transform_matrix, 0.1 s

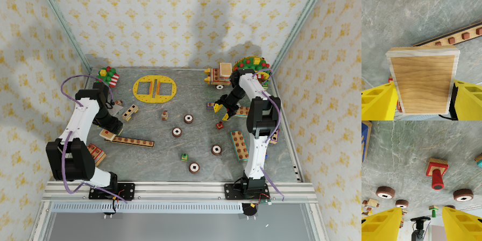R 359 -207 93, -27 42 -87, -79 -61 -4, 50. L 250 314 146, 0 0 -100, -42 -91 -1, 63. Camera -165 3 954, 49 -1 -87, 0 -100 1
right matrix: 0.542 -0.795 -0.273 0.359 -0.677 -0.605 0.418 -0.207 -0.498 -0.042 -0.866 0.093; gripper: 0.050
left matrix: 0.906 -0.422 0.004 0.250 -0.422 -0.906 0.004 0.314 0.002 -0.005 -1.000 0.146; gripper: 0.063

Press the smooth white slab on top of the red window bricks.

right matrix: 0.544 -0.794 -0.273 0.359 -0.676 -0.607 0.419 -0.207 -0.498 -0.043 -0.866 0.093
left matrix: 0.882 -0.471 -0.006 0.217 -0.471 -0.882 0.007 0.340 -0.009 -0.004 -1.000 0.154; gripper: 0.022
